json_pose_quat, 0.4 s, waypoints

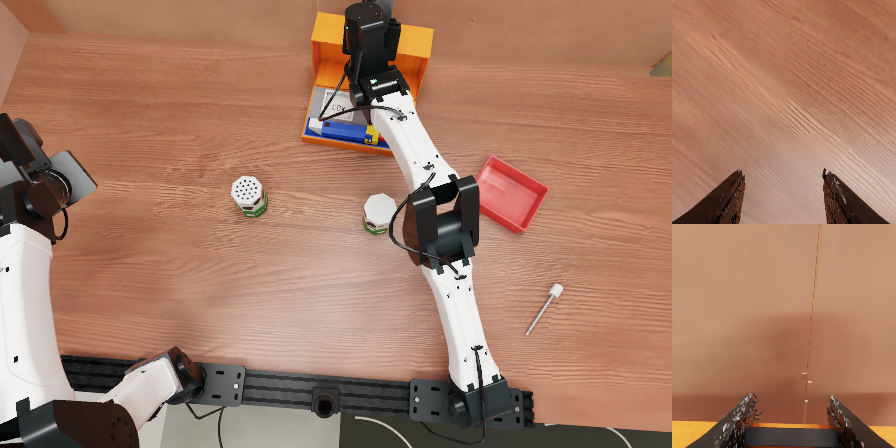R 698 -44 179, 96 -9 -28, -10 -100 -1, 36. L 294 438 219, 48 41 -77, 65 -76 0, 38. Camera 56 -8 814, 32 2 -95, 7 -100 1
{"right": {"position": [0.698, -0.044, 0.179], "rotation": [0.027, 0.799, -0.041, 0.599], "gripper": 0.036}, "left": {"position": [0.294, 0.438, 0.219], "rotation": [0.118, -0.884, -0.324, -0.316], "gripper": 0.038}}

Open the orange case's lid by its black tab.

{"right": {"position": [0.688, -0.019, 0.176], "rotation": [0.003, 0.822, -0.016, 0.570], "gripper": 0.025}, "left": {"position": [0.295, 0.438, 0.219], "gripper": 0.037}}
